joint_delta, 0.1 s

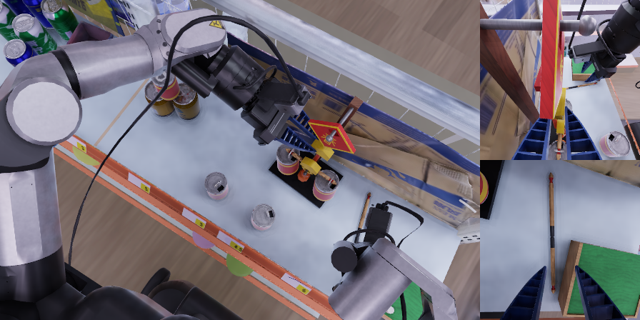R joints -84 -72 68 -130 -76 90 -23, 355 -210 65, 30 -15 -94, 18 -96 21, 40. L joints 58 162 51 -75 25 -59 16, 459 4 227, -1 -90 -45, -100 1 0, 17. Camera 201 4 843, 25 15 -96, 52 -85 0

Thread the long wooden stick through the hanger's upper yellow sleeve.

R517513515505524491510476 L500500500500500500500492
